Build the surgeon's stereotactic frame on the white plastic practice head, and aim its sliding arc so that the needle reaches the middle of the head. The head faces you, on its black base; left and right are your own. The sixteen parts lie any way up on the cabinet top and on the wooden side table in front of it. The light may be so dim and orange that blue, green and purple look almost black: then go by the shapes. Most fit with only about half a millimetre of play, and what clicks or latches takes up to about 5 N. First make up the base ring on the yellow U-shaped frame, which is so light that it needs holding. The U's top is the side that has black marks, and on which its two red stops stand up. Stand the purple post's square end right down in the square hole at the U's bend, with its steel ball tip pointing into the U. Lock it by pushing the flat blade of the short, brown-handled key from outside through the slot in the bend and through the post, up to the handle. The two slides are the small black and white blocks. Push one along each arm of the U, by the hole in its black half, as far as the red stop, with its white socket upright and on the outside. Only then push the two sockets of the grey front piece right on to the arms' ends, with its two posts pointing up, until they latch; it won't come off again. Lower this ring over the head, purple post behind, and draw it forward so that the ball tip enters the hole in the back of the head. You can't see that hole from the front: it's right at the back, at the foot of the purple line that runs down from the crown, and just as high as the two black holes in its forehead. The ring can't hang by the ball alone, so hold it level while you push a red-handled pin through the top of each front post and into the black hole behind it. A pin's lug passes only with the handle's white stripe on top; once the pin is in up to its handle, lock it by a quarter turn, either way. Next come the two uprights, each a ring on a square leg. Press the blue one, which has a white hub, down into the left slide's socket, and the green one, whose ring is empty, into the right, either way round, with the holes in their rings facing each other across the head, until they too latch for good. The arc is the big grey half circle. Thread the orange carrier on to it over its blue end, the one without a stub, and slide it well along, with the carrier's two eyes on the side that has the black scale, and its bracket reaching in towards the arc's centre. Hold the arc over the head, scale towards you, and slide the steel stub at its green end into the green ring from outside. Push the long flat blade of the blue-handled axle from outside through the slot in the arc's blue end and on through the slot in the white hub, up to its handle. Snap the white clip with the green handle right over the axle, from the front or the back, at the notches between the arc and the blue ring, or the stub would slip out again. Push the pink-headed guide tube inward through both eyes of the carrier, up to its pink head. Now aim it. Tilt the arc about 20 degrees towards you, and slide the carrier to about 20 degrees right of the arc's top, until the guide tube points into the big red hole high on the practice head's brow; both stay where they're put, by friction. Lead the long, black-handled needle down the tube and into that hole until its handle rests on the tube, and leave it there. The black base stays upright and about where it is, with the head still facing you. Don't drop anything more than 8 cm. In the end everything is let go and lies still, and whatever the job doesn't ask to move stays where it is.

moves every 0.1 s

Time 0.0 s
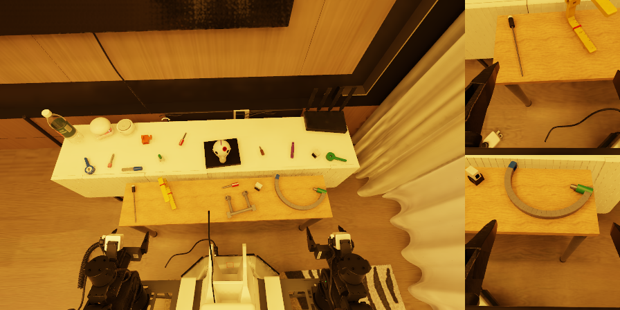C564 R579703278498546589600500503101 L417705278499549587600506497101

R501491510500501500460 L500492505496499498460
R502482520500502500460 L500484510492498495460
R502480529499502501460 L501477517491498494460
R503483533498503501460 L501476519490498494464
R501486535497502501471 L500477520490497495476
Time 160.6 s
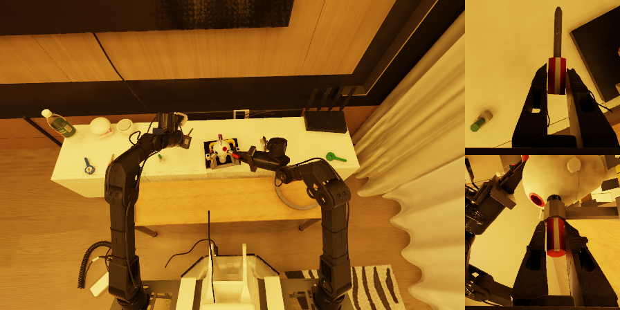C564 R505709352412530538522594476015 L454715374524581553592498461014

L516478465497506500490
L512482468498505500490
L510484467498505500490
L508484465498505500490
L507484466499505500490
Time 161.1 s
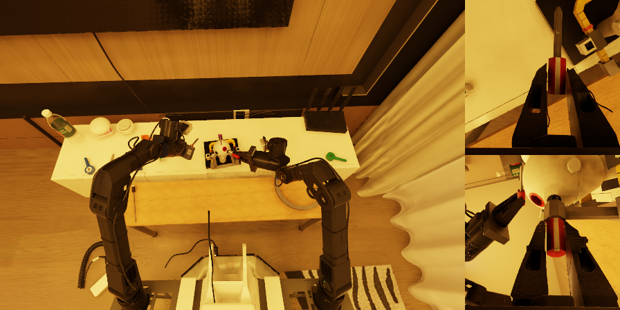C564 R505709352412530538522594476015 L460708358528584547588496454014

L505486465499506500490
L503488463499506500490
L502490464499505501490
L502492464499506501490
L503495464499506500490
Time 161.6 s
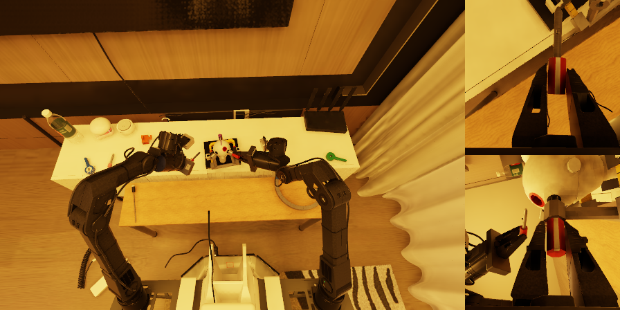C564 R505709352412530538522594476015 L462705342531586541584496446014

L502497466499505500490
L501497478499504500490
L507500495
L512504504500502500490
L514506506
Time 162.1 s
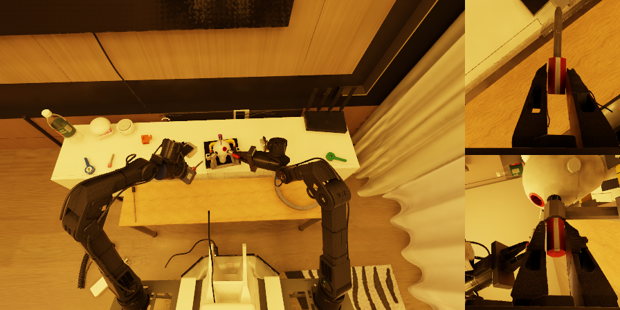C564 R505709352412530538522594476015 L464706333533587537580495441014

L512505506
L510501506501501499490
L508500506
L506500505
L506499505
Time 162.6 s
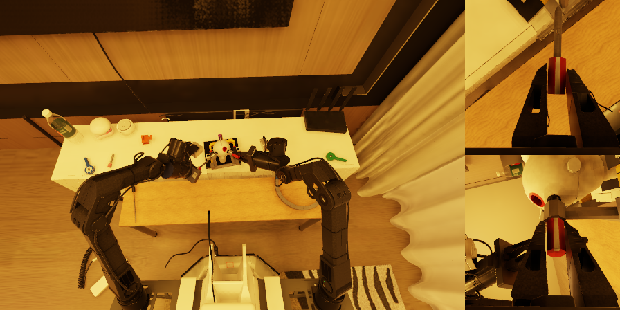C564 R505709352412530538522594476015 L469709335533587536579495439014

L506499507
L506499508
L503498505
L501497503
L500497502
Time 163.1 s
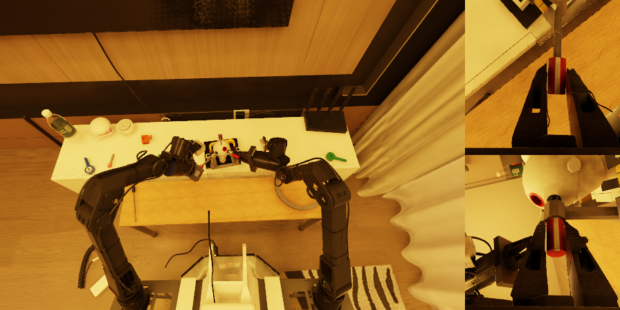C564 R505709352412530538522594476015 L470709337534587536579495439014

L500497501
L500497501
L500497501
L500498501
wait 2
L501501499502500499490
L501504499504499498490
L500506497505499498490
L500507497505499498490
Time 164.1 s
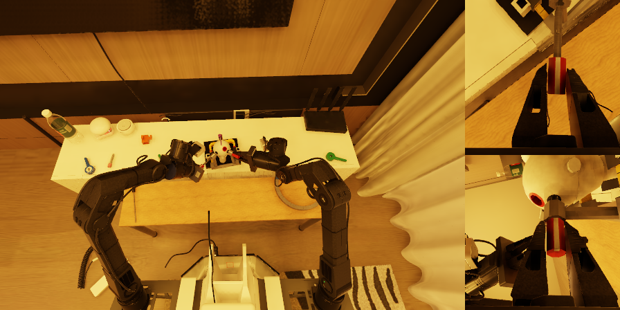C564 R505709352412530538522594476015 L471710338536584542580496440015

L502504499503500499490
L503503502
L502501503
L501501502
hold
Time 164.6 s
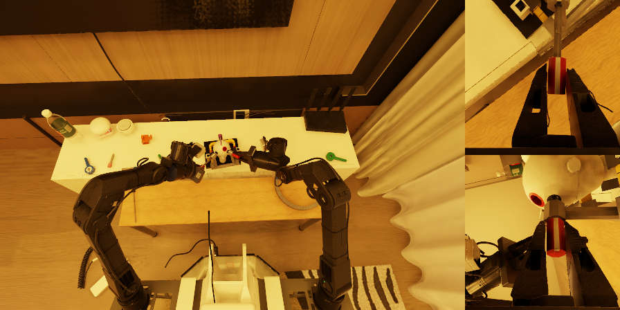C564 R505709352412530538522594476015 L472711338536583543580497440015

hold
L500501501
L499501502
L500501502
L501502502
L501502502
L502502502
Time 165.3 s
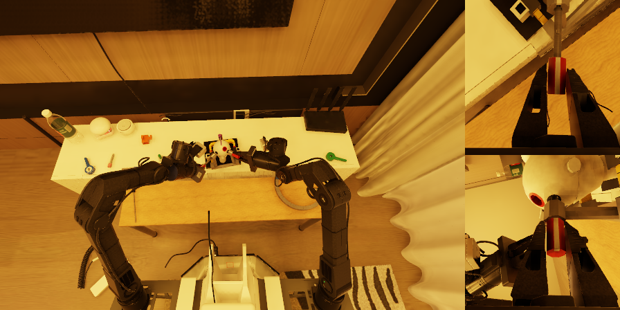C564 R505709352412530538522594476015 L472711339536583543580497440015

L502501503
L503501502
L503501503
L503501503
L501501502
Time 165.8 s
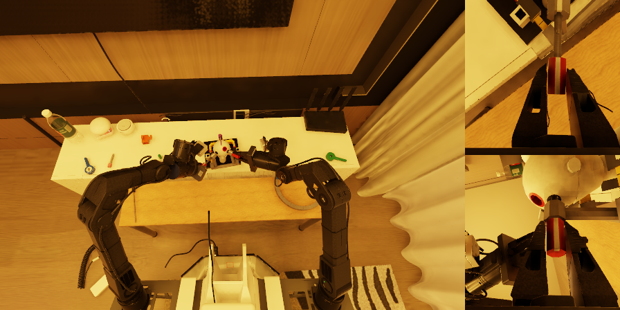C564 R505709352412530538522594476015 L473712340536583544580497440015

hold
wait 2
L501500501
L502501503
L503501504
L503501504499500501490
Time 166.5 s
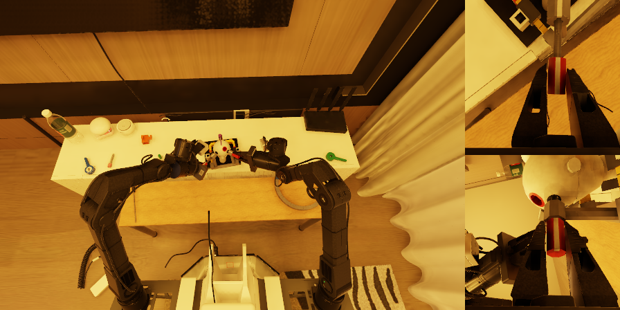C564 R505709352412530538522594476015 L474712341536583543580497440015

L503501503
L503501504
L502500504
L502500503
L503500503
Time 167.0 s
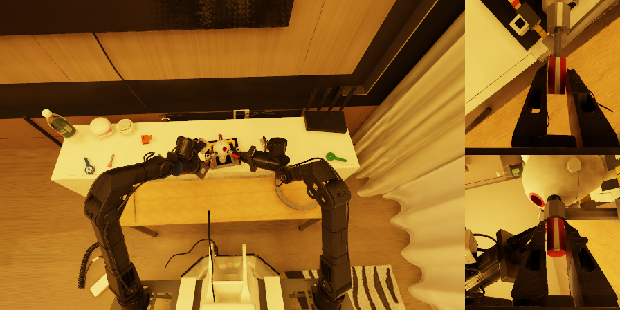C564 R505709352412530538522594476015 L475712343535583542580497440015

L503500504
L502498503498500502490
L501495502496500504490
L502493502497501505490
L502493502498501504490
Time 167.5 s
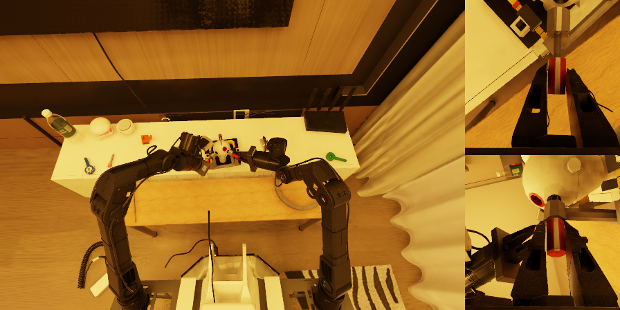C564 R505709352412530538522594476015 L476711344531587539579499439015

L502494501498501504490
L502494501498501504490
L502495501
L502497501
L502499500
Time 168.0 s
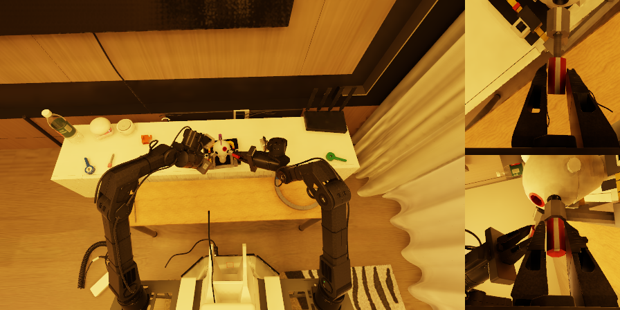C564 R505709352412530538522594476015 L476709344527589536579501438015

L502499500
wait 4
L503501504498500500490
L504503507496500500490
L504504508496500499490
L504504507
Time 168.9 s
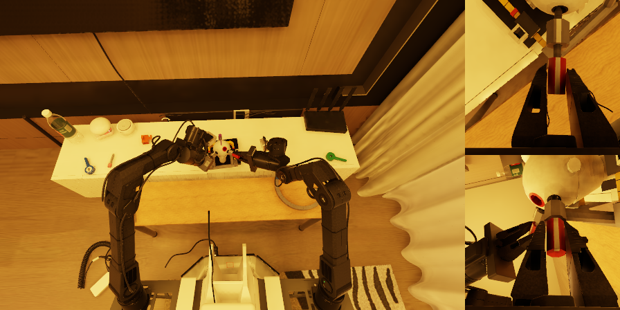C564 R505709352412530538522594476015 L477710346527591532578498438015

L504503507
L503504507
L504505507
L505505508
L505506508
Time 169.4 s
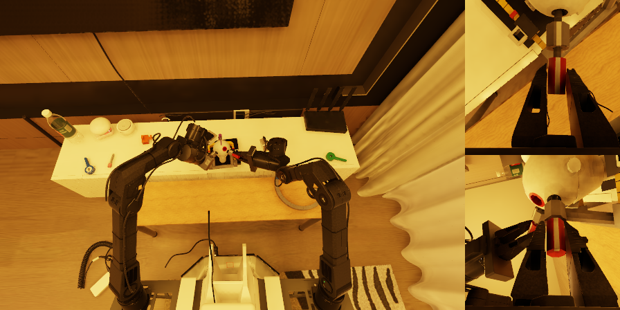C564 R505709352412530538522595476015 L478710346527591531578498438015

L505506508
L504506507
L504506506
L504506506
L504505506
L504505507
L504505507
L504505507
L504505506
L504506506
L504506506
L504505507
L504505507
L504505506
L504506506
L504506506
L504504506
L505502505501499500490
L506504506
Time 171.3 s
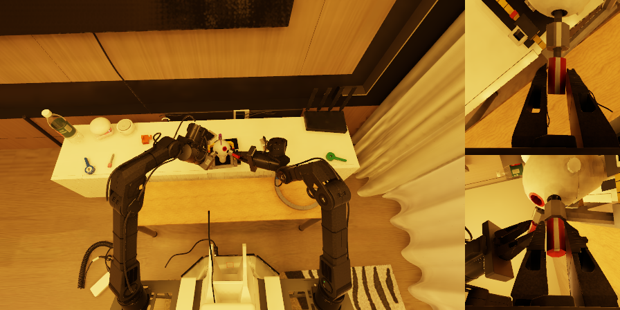C564 R505709352412530538522595476015 L478710346526592530578498438015

L507505507
L507505507
L507505507
L506505506
L505505505
L505505505
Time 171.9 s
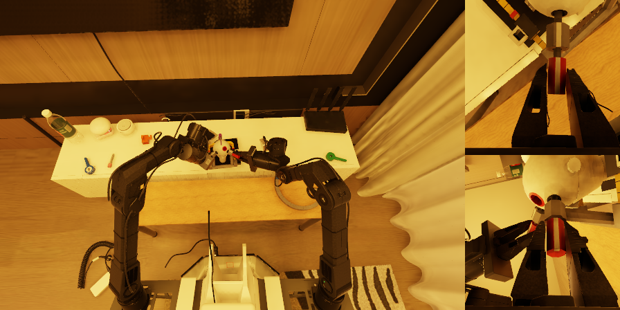C564 R505709352412530538522595476015 L478710347526592530578499438015

L506505506
L506504506
L505505506
L505505506
L505505506
L505505505
L505505505
L505505506
L505505506
L505505506
L505505506
L505505505
L505504505501499500490
L504503504500499501490
L505504506
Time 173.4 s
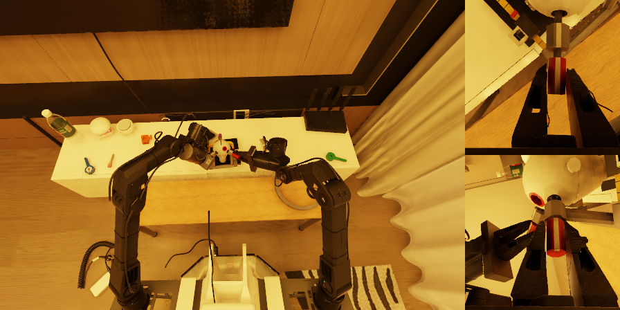C564 R505709352412530538522595476015 L478709347525592530578499438015

L506505508
L506505508
L506505507
L505505506
L504506506
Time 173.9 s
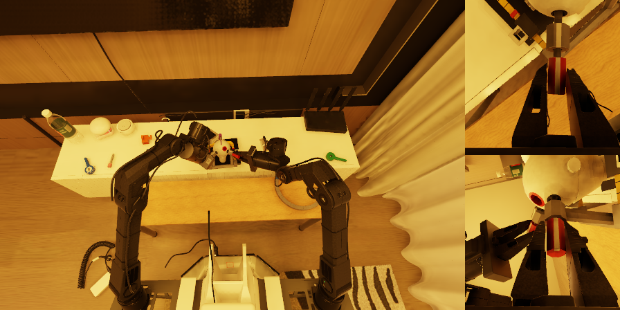C564 R505709352412530538522595476015 L478709347524593529578499438014

L504505506
L505505506
L505505506
L505504506
L504504506
L504505506
L504505506
L504504506
L504504506
L504504506
L504505506
L504504506
L504504506
L503503505
L502502503
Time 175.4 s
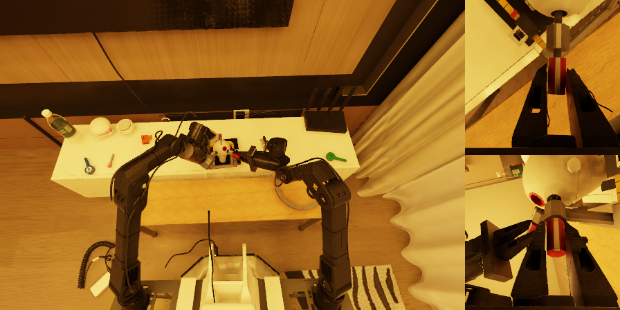C564 R505709352412530538522595476015 L478710347524593529578499438015

L503502505
L505503507
L505504507
L506505507
L506505507
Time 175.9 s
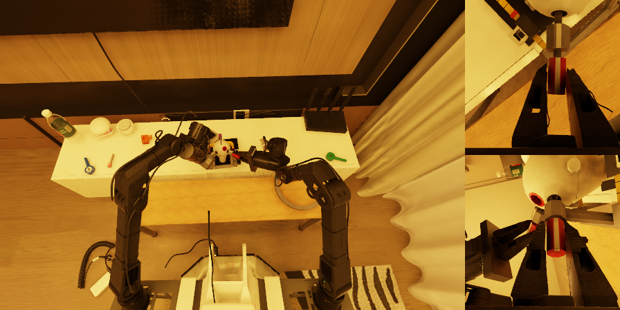C564 R505709352412530538522595476015 L478709347524593529578499438015

L506505507
L505505506
L504505505500499499490
L504505505
L504505506
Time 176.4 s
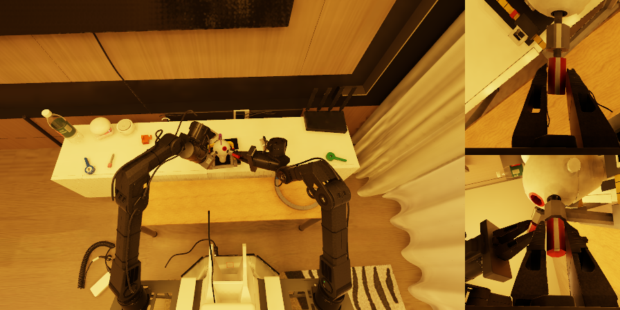C564 R505709352413530538522595476015 L478709347524593528578499438015

L504505506
L504505506
L504505505
L504505505
L504505505
L504505505
L504505505
L504505506
L504505506
L504505505
L504505505
R500500499 L502503502
L500501499502500499490
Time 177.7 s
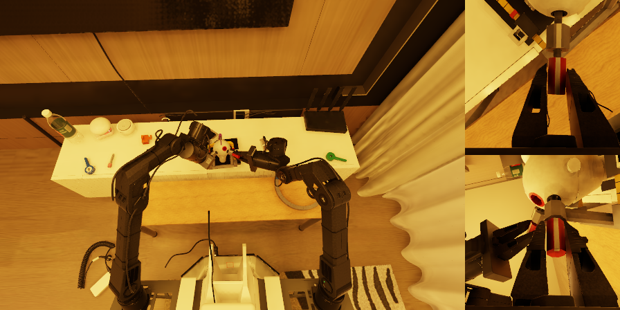C564 R505709352413530538522595476015 L478709347524593529578499438015

hold
R501499500 L500501499502500499490
R501499499 L500501499503500499490
L500502499503500499490
L500502498503500499490
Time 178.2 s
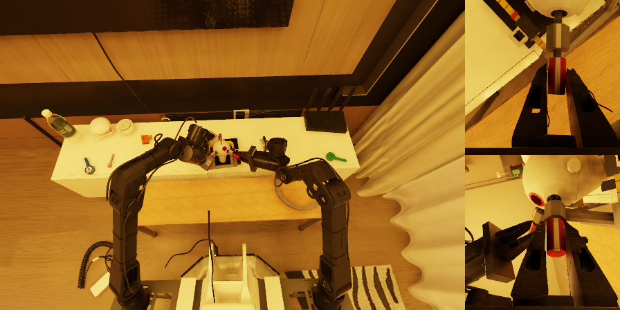C564 R505709352413530538522595476015 L478710347525591533579500439015

L501502500
L503502502
L503502503
L503503504
L503503504
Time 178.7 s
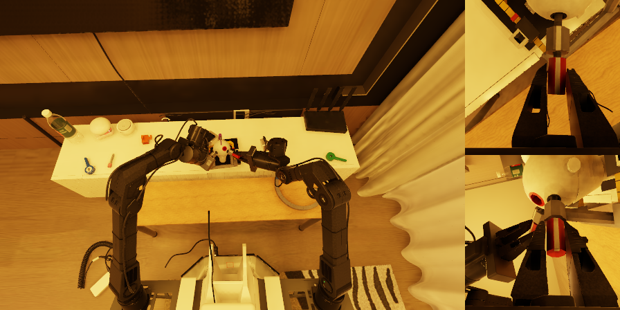C564 R505709352413530538522595476015 L478710347525591533579501439015

L503503504
L502502504
L502502503
L501502502
L501502502
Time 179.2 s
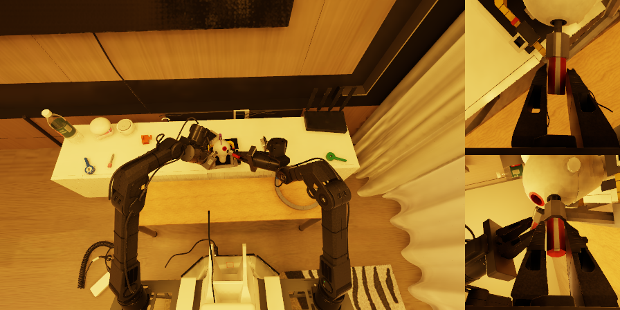C564 R505709352413530538522595476015 L479711348525591533579501439015

L501502501
L500502501
L500502501
L500502501
hold
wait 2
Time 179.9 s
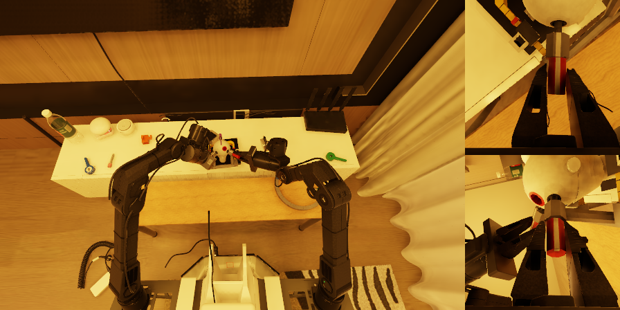C564 R505709352413530538522595476015 L479711348526591534578501438015

hold
L500501500495498494490
L501500500490496489490
L501501500488495487490
L501501500488494487490
L501501500488494487490
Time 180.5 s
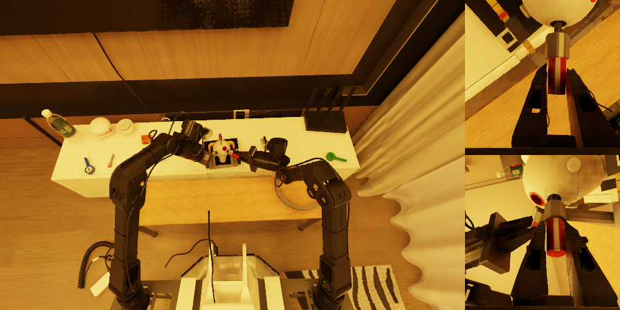C564 R505709352413530538522595476015 L480711348542588521581474447015

L501501500489495487490
L501501500489495487490
L501501500489494487490
L501501499489494487490
L501502499489494487490
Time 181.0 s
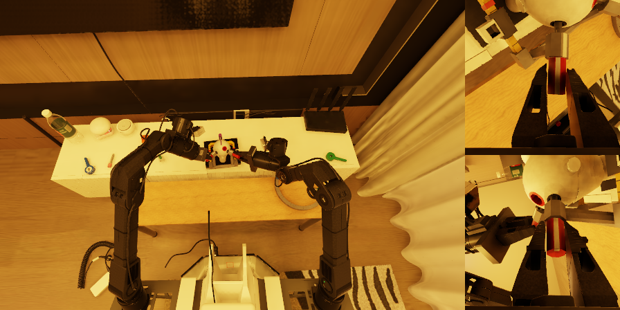C564 R505709352413530538522595476015 L480711348559580511577448462015

L501501500489494486490
L501501500489494486490
L501500500489494487490
L501500500489495487490
L501500500489495487490
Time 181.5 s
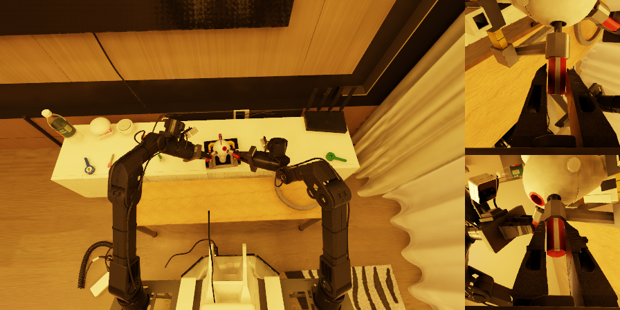C564 R505709352413530538522595476015 L480710348577564504564425483015

L501500500489494487490
L501500500490494487490
L501499500490494487490
L501499500490494487490
L501499500491494487490
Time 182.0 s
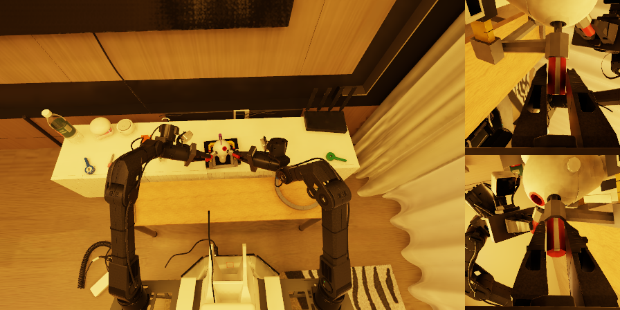C564 R505709352413530538522595476015 L481710348591540502540409509015

L501499500491494488490
L501499500491494488490
L501499500491494488490
L500499500491494488490
L501500500496497493490
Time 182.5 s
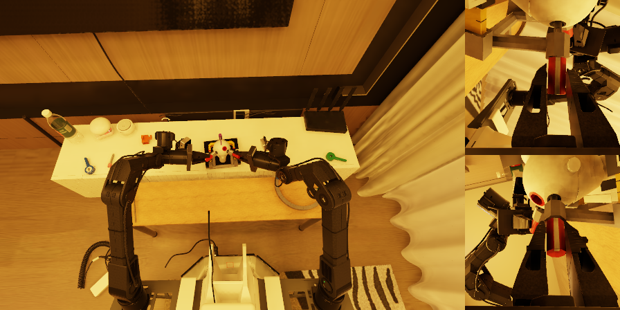C564 R505709352413530538522595476015 L481709348598520506518406529015

L501500499
hold
hold
hold
L500499500499499501514
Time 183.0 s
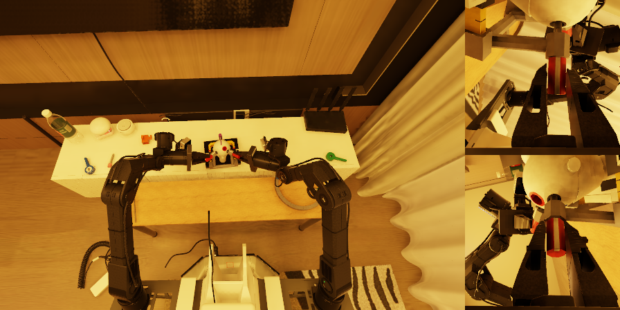C564 R505709352413530538522595476015 L481710348598518506516406529015

L500499500499499501513
L501500499500500501510
L499499499
hold
hold
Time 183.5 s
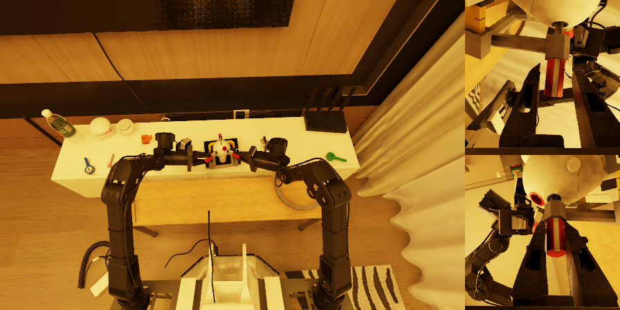C564 R505709352413530538522595476015 L481710348598519506517406529026

L492498500
L485497499
L472498501
L464499502501499501500
L475501503
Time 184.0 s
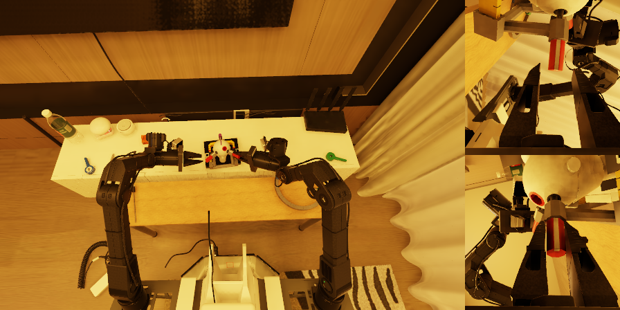C564 R505709352413530538522595476015 L471709347598520507517406529026

L484513507504496502484
L488525508509495502484
L485534508509494502492
L490541506509491502500
L497540505511490502500
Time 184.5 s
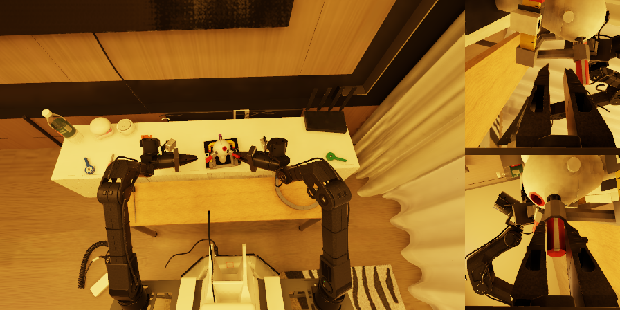C564 R505709352413530538522595476015 L465720353596520522518402513011

L500527500508494501500
L510518498505496499500
L516511500505495499500
L518508499506496499500
L514510498503497499500
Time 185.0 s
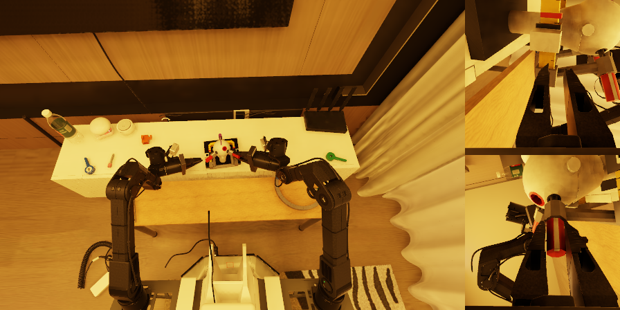C564 R505709352413530538522595476015 L470726354593517533516401503011

L510509499502498499500
L508507499
L508506500
L508505501
L506504501
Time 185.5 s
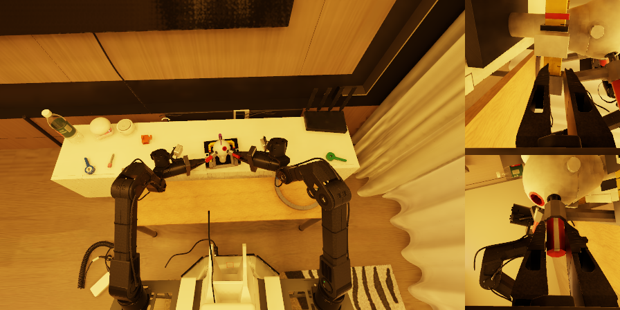C564 R505709352413530538522595476015 L474728354593515534516401502011

L506503502
L506504502
L505504501
L502504500
L501503500
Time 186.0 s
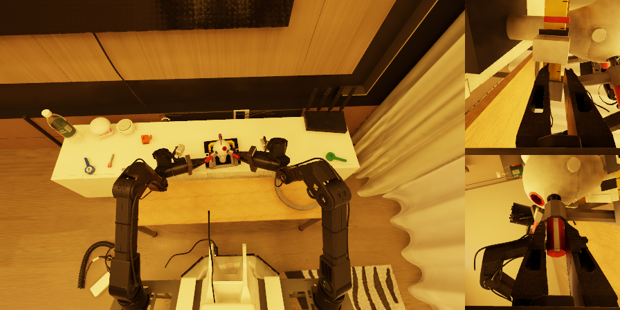C564 R505709352413530538522595476015 L476728354593515534516401502011

L501503500
L501503500
L500503500
L500503500
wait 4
L500500501
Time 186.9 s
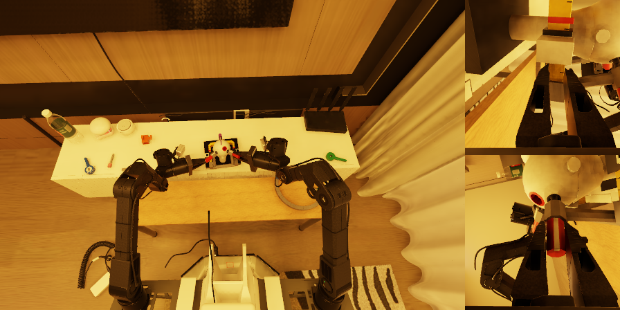C564 R505709352413530538522595476015 L476729355593516534516401502011

L499500503
L499501505
L500501505
L500501503
L499500503
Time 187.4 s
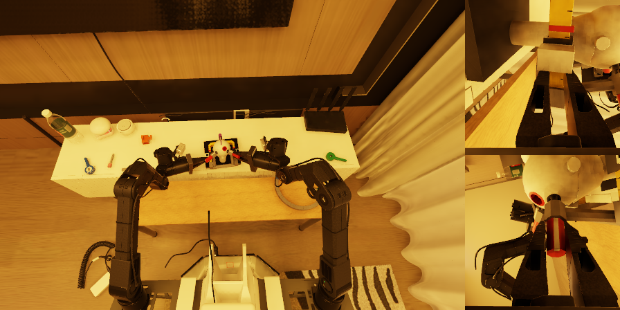C564 R505709352413530538522595476015 L476729356593516534516401502011

L498499504
L497499506501499500500
L497499505
L498500504499500500500
L498499503
